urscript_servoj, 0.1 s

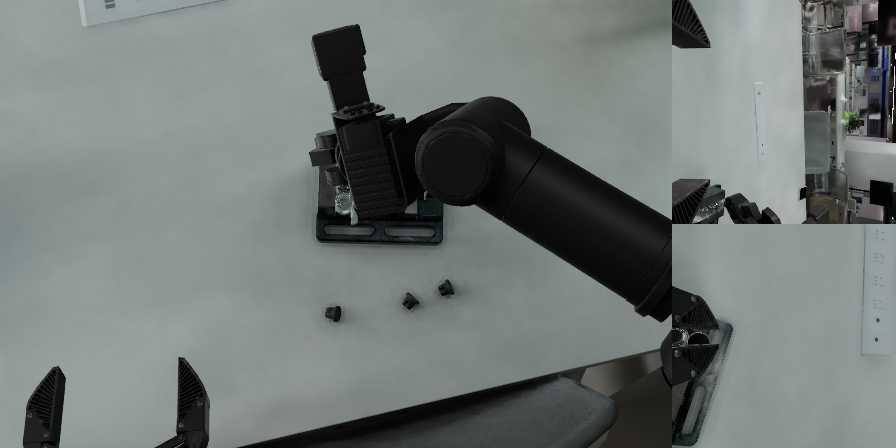R joints -55 -16 59 -68 -97 42 -58, 595 -45 72, 49 3 -87, 5 -100 0, 15. L joints 46 14 5 -149 13 22 0, 371 216 227, 96 -15 -24, -15 -99 2, 108. Camera 158 66 1095, 31 -7 -95, -22 -97 0
servoj([-0.9540, -0.2750, 1.0352, -1.1814, -1.6924, 0.7296, -1.0067]) # right
rq_move(220) # right
servoj([0.8062, 0.2370, 0.0846, -2.5945, 0.2274, 0.3880, -0.0086]) # left
rq_move(0) # left

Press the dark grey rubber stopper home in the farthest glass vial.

rq_move(185) # right
servoj([0.7986, 0.2488, 0.0889, -2.5964, 0.2296, 0.4063, -0.0181]) # left
rq_move(11) # left
